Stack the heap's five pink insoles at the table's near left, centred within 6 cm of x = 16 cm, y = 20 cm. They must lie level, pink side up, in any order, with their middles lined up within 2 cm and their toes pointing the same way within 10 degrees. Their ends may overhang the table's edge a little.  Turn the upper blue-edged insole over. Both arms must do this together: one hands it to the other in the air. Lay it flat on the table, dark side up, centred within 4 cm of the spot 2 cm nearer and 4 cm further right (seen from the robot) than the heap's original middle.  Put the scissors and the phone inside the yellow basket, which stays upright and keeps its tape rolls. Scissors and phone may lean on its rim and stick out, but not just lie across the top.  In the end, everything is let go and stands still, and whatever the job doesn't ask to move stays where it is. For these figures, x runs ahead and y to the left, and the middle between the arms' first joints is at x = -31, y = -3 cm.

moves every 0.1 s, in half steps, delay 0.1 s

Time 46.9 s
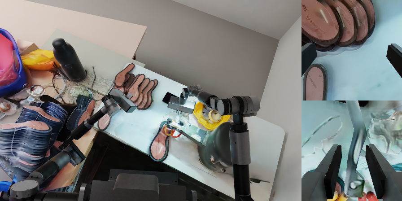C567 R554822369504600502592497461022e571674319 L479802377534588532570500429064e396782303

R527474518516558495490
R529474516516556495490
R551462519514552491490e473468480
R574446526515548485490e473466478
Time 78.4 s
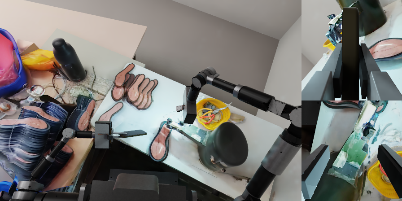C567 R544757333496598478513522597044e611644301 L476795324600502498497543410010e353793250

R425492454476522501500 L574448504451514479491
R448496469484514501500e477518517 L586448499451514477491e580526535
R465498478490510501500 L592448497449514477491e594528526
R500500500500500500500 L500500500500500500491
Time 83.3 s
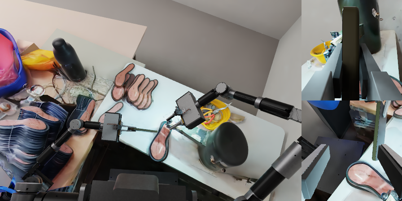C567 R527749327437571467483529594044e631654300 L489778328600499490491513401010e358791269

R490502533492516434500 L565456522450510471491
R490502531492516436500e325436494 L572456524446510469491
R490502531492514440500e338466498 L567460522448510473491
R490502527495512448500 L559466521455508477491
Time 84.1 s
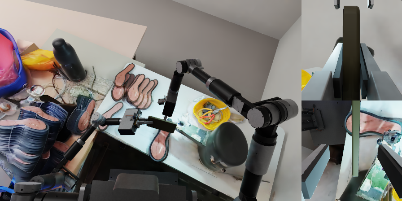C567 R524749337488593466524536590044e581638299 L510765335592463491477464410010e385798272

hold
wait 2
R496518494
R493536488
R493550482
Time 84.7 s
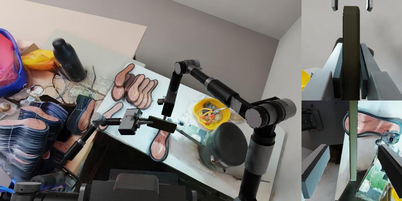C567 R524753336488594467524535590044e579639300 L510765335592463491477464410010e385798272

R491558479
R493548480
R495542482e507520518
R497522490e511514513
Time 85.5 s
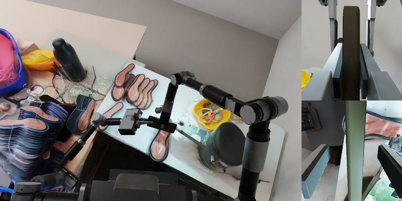C567 R522765332489593466524536590044e579643303 L510765335592463491477464410010e385798272

R500500500500500500460
R500500500500500500460
R500500500500500500482
R500500500500500500491
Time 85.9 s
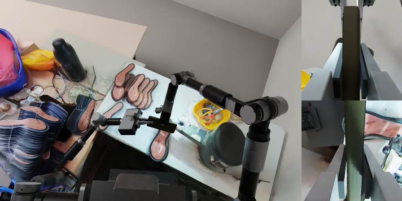C567 R522765332489593466524536590010e579643303 L510765334592463491476464410010e385798272

R500500500500500500491
R500500500500500500491
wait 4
L500500500500500500540
L500500500500500500540
L500502500502500500540
L500502500502500500528
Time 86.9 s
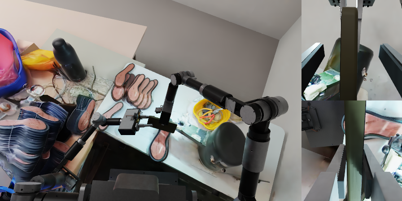C567 R522766332489593466524536590010e579643303 L510765334592463491476463410064e385798272

L500500500500500500513
hold
hold
hold
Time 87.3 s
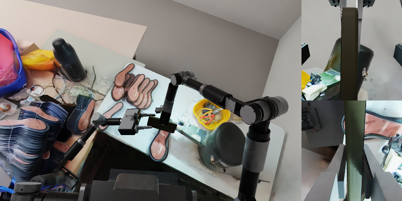C567 R522766332489593466524536590010e580643303 L510765335592463491476463410077e385798272

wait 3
R510484505 L482506507
R521468511 L467514514
R546456529500506500491 L454518533492502502500
R567450544500512500491 L445518547484506507500
R586476561502526500491 L455508557469514514500
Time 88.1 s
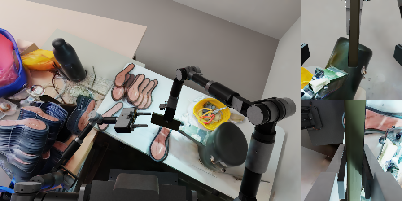C567 R531757337488593466527536589010e586641302 L501768340593464491474457413077e381796276

R598504570502540500491 L468500562455522519500e468464568
R604518570500542498491 L474494564451524519500e476458576
R602520566500540498491 L476492566451522519500
R606528560500538498491e575528516 L478494563451524519500
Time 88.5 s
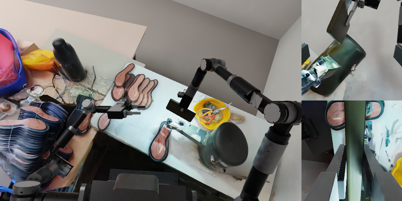C567 R552759352480594472552535578010e599643303 L494767354595472487470425441077e375787290

R607534554500536498491e577534515 L478492565451524519500
R607542548500532500491 L478494567451524521500
R609546544500528500491 L480492567451524521500
R610550536498526500491 L482490561455520519500e526440569
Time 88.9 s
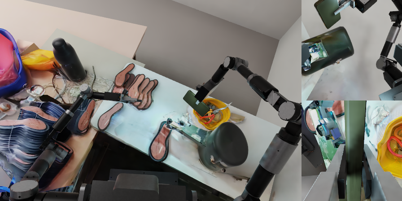C567 R576767363474594478570534563010e613649306 L489767368595480477475405481077e375774307

R608554532498524500491 L483490553461518516500e534444560
R608556530500524498491 L488488539473514510500
R610558530500524498491 L494492528482508507500
R598552526500520500491 L499496514492504504500
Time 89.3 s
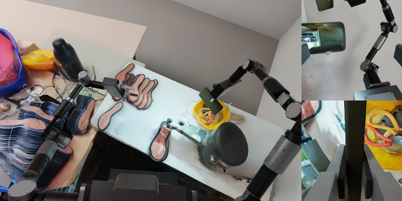C567 R599778370471594483580534549010e624659308 L486766377594483472483402505077e379764318

R590548525500520500491e550554505
R565534516500514500491e536542504
R541522510500508500491
R520510505
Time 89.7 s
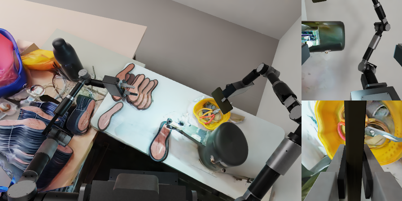C567 R614787374470594486585534540010e632667310 L486765377594483471484401506077e380762319

R506504502
hold
hold
R491510490496500506491
R483520481493500512491
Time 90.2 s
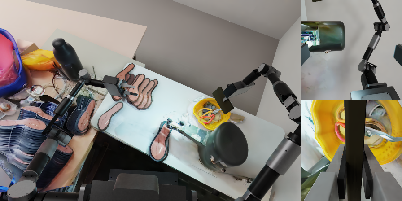C567 R614787374468594485585535539010e634670310 L486765377594483471484401506077e380762319

R472538464489502523491
R461550452486502531491
R464568460488500527491
R466582468491500521491
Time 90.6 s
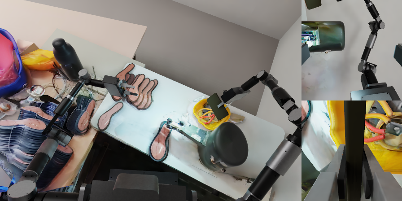C567 R607798366451584478577554535010e638680311 L486765377594483471484401506077e380762319

R479572483494500508491
R490558497e477540521
R494540500e475524520
R500528496
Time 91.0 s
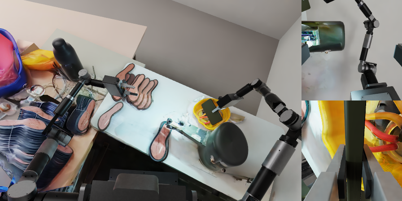C567 R603810364447581476574558534010e637691314 L486765377594483471484401506077e380762319

R500522500
R500522500
R500512498
Re488498507
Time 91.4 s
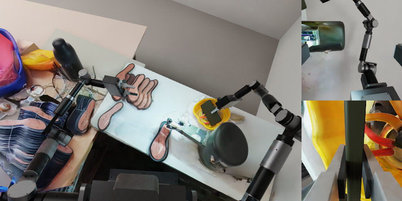C567 R604814364448582476575558533010e636693316 L486765377594483471484401506077e380762319

Re488498507
hold
hold
hold
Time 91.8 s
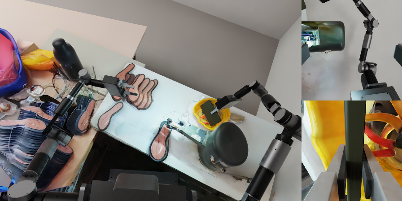C567 R604814364448582476574558534010e635693316 L486765377594483471484401506077e380762319

hold
hold
hold
R500500502500500500531
R498500500500500502531
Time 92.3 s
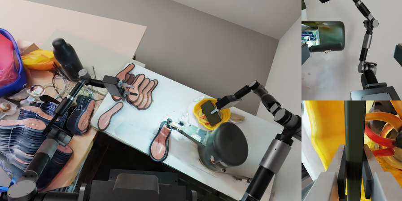C567 R604814364447581476574558533027e635693316 L486765377594483471484401506077e380762319

R500502500500500500513
hold
hold
hold
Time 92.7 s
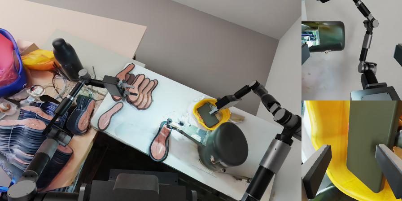C567 R604814364447581476574558534040e634693316 L486765377594483471484401506077e380762319

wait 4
R510484503
R521468509
R521450513502498500500
R519438513502494500500
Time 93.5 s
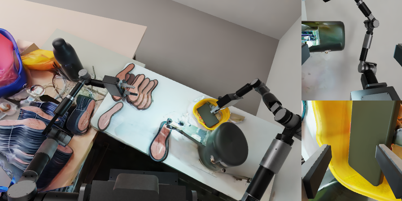C567 R606808365447581475574558535040e634689315 L486765377594483471484401506077e380762319

R498416508508478502500
R476402501516462501500
R449398491518454499500e457404493
R431400482518450499500e449400487
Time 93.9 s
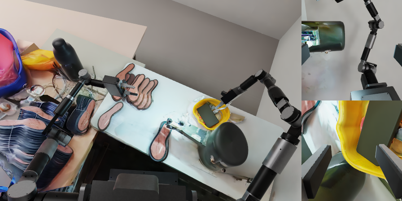C567 R602789365454584471562554556040e631676313 L486765377594483471484401506077e380762319

R414420469520444499500
R404442462522442501500
R395458452520444501500
R389464451520446499500
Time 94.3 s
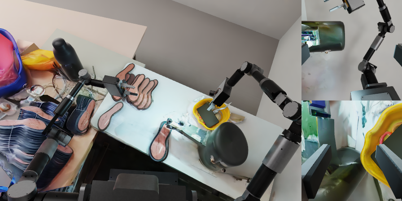C567 R583776357468589467532543584040e620659310 L486765377594483471484401506077e380762319

R389468451520446499500
R389468451520446499500
R388474443518444499500e451462483
R389480445518442501500e451468485
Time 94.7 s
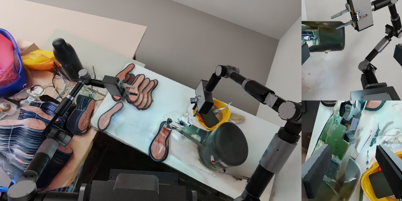C567 R559770346482594471494529596040e608647306 L486765377594483471484401506077e380762319

R392498438520440501500
R404514436522442499500
R412534431520442499500
R416548427520440499500
